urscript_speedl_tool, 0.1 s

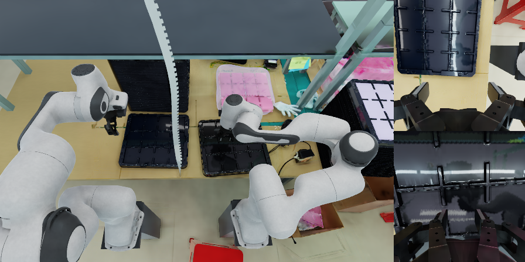R 173 1054 546, 1 100 -4, 100 -1 2, 40. L -333 815 482, 2 100 -1, 3 -1 -100, 85. Camera 1135, 1 87 49, 100 -1 0

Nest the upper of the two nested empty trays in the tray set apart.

speedl(in_tool([-0.005, 0.121, -0.003, 0.01, 0.03, -0.04]), a=5) # right
rq_move(134) # right
speedl(in_tool([0.000, 0.000, 0.000, 0.00, 0.00, 0.00]), a=5) # left
rq_move(0) # left
